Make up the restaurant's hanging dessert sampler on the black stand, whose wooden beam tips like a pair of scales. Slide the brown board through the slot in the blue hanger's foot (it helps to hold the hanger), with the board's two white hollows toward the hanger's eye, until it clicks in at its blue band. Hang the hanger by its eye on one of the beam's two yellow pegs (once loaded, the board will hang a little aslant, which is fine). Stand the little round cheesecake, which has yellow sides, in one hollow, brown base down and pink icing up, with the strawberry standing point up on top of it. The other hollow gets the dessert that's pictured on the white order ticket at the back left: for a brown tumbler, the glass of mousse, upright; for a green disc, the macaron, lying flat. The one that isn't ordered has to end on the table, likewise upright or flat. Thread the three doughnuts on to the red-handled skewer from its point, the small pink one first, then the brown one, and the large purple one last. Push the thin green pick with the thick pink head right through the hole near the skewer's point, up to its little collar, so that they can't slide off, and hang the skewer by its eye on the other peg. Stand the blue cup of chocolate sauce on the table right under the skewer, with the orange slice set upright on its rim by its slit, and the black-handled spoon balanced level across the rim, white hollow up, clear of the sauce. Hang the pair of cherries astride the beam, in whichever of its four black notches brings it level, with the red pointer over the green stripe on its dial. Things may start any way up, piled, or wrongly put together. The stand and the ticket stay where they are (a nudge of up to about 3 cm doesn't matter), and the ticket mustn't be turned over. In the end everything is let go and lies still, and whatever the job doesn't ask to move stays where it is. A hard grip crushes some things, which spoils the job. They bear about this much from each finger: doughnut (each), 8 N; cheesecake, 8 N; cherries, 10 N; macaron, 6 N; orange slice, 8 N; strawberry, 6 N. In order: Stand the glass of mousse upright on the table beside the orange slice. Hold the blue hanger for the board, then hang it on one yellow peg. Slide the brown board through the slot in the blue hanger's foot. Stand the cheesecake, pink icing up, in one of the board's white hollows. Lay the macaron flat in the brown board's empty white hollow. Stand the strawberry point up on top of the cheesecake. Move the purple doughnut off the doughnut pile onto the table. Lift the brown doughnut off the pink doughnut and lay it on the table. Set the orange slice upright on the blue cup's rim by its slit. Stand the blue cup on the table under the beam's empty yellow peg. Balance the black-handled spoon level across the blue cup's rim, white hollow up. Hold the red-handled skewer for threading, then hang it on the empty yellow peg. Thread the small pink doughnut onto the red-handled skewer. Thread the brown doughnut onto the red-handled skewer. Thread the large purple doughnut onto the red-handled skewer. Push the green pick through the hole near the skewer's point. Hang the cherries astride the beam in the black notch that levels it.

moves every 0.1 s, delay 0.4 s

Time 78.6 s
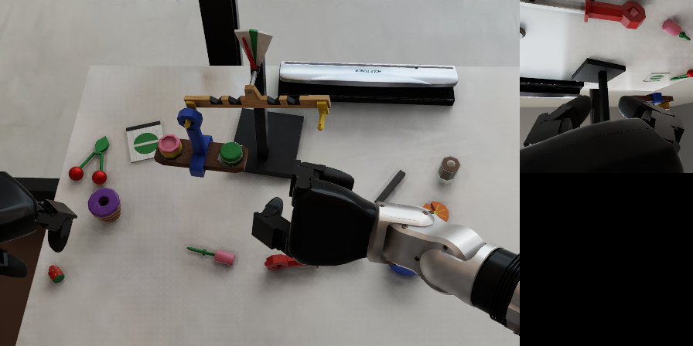C559 R500649333472562574405492471030e557616283 L422660322520594472580501561033e414615277

R531502501491513501500
R529502501492511500500
R529503502492511501500
R533505503491513500500
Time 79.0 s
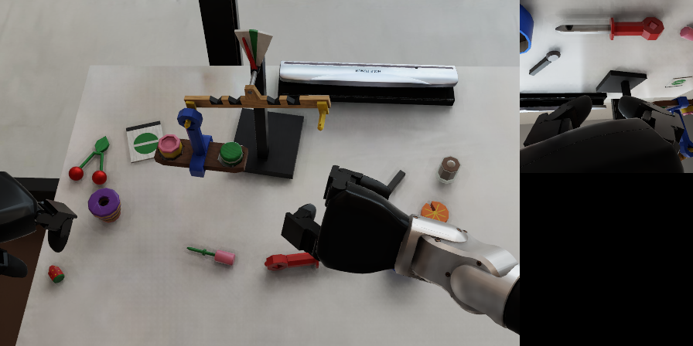C559 R509650331482568571402489485030e562614278 L422660322520594472580501561033e414615277

R531505503492512500500
R531506505492512499500
R534508506491512498500
R534508506491512498500
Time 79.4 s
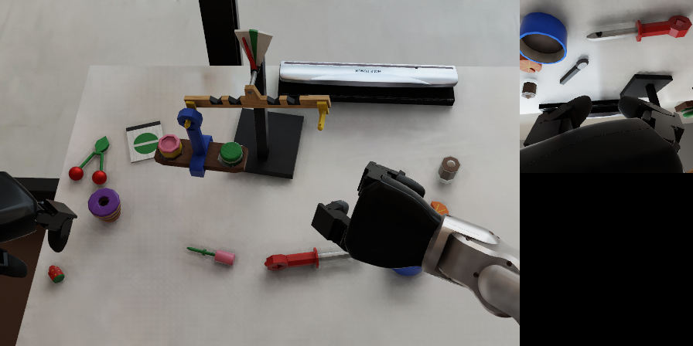C559 R519652332491575566401489499030e564611275 L422660322520594472580501561033e414615277

R529508506493509498500
R523507507495507497500
R520506508496506497500
R515505506496505498500
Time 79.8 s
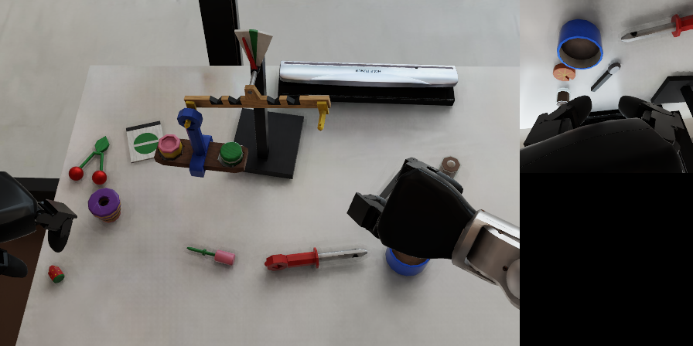C559 R530654333501581559401491514030e565609274 L422660322520594472580501561033e414615277

R513505504497504498500
R511505503497503498500
R510504503498503498500
R510504503498503498500
